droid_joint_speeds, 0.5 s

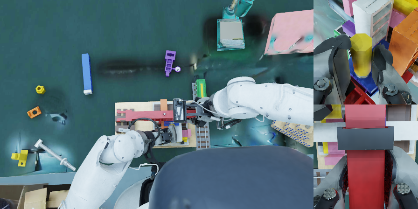R joints 16 -51 -41 -104 -18 -18 23, 367 -69 142, 4 52 -86, 100 -5 1, 28. L joints 84 -70 -58 -111 -154 -27 54, 312 -8 115, 22 -68 -70, 3 72 -70, 17. Camera 170 52 1050, 26 -2 -97, -7 -100 0

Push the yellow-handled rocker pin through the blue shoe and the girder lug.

[0.00, 0.00, 0.00, 0.00, 0.00, 0.00, 0.00, 1.00, -0.03, -0.01, 0.00, 0.03, -0.01, 0.01, 0.01, 1.00]
